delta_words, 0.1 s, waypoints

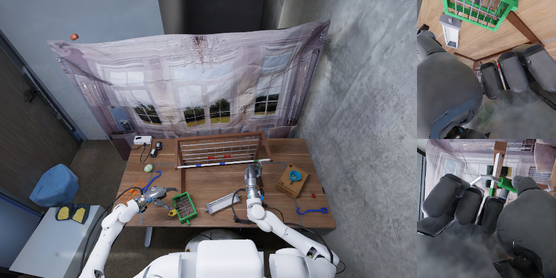R 276 1031 623, 78 9 62, 51 49 -71, 12, tips -45 -156 227, -46 -176 230, -17 -147 130, 6 -146 128, 25 -145 122. L -242 1138 467, 41 91 -6, 15 0 99, 94, tips -92 114 217, -97 227 213, -37 148 124, -17 150 124, 3 154 118. Camera 1346, -2 77 63, 100 3 0

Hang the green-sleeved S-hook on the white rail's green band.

R left 11 down 8 away 23 tipaway 0 close 12i500500500 L away 1 tipaway 0
